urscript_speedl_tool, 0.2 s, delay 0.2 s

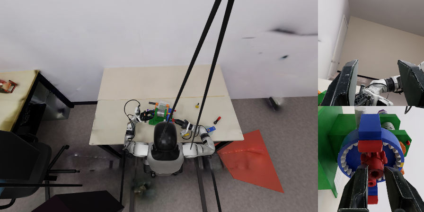R 117 1024 443, -90 -1 43, 0 -100 -1, 17. L -51 887 436, 86 -51 3, -10 -23 -97, 42. Camera 1119, -1 87 49, 100 1 0

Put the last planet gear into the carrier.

speedl(in_tool([0.004, 0.001, 0.009, 0.03, 0.01, 0.08]), a=5) # right
rq_move(255) # right
speedl(in_tool([0.000, 0.000, 0.000, 0.00, 0.00, 0.00]), a=5) # left
rq_move(123) # left
